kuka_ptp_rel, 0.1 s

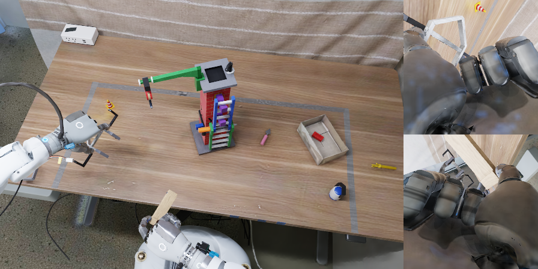R joints -89 -42 -32 -147 -125 15 -3, 253 96 149, 75 26 -61, -19 -79 -58, 27, tips -49 -144 233, -47 -181 234, -20 -143 134, 1 -143 131, 21 -149 124. L joints 80 61 -23 -113 49 -31 -19, 488 336 164, 33 21 -92, 89 -38 23, 69, tips -73 127 220, -76 212 220, -32 149 122, -11 151 120, 9 156 112. Camera 32 -62 1116, 47 6 -88, 12 -99 0

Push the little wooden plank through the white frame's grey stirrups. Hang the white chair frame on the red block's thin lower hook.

R: PTP_REL {A1 0.67, A2 0.23, A3 -1.32, A4 0.46, A5 -0.47, A6 -0.67, A7 -0.04}
R: GRIP(0.0)
L: PTP_REL {A1 0.30, A2 -0.54, A3 -0.18, A4 -0.59, A5 -0.03, A6 0.03, A7 0.20}
L: GRIP(25.3)
